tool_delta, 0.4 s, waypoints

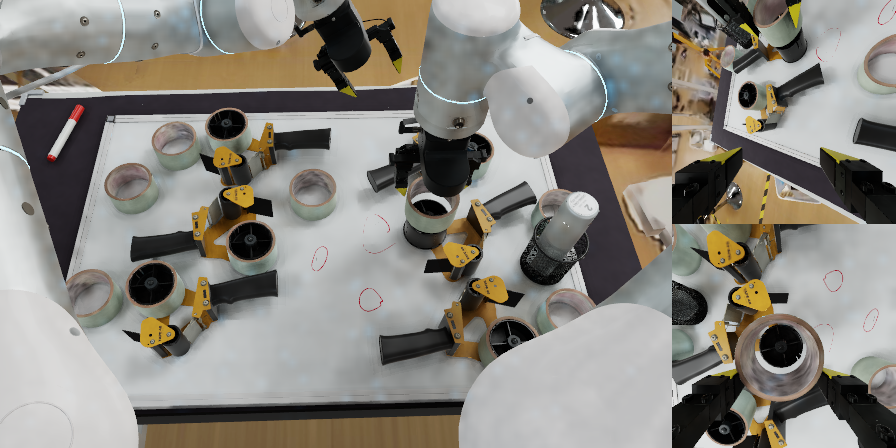R 162 771 529, 2 100 2, -100 2 -3, 84. L 73 715 734, 47 88 1, -86 46 -19, 86. Camera 894, 0 86 51, 100 0 0

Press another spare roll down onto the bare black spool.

R500500518500500500465 L500500500500500500501
